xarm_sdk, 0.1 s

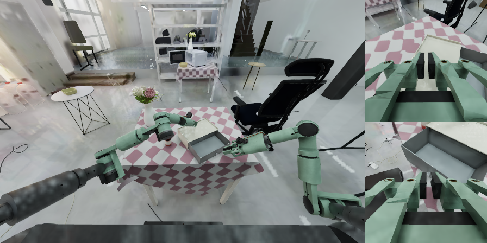R 500 -238 86, 25 65 -71, 93 -36 0, 9. L 690 -73 130, 62 -50 -60, -62 -79 1, 6. Camera 103 -3 615, 78 1 -63, 0 -100 -1
right.set_servo_cartesian([500.0, -237.7, 86.5, 179.9, -44.4, 68.9])
right.set_gripper_position(97)
left.set_servo_cartesian([690.3, -73.0, 130.4, 178.6, -52.8, -37.0])
left.set_gripper_position(71)

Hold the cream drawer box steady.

right.set_servo_cartesian([493.8, -247.7, 49.3, 181.2, -44.6, 67.8])
right.set_gripper_position(3)
left.set_servo_cartesian([698.4, -99.8, 112.0, 178.5, -54.9, -38.8])
left.set_gripper_position(0)
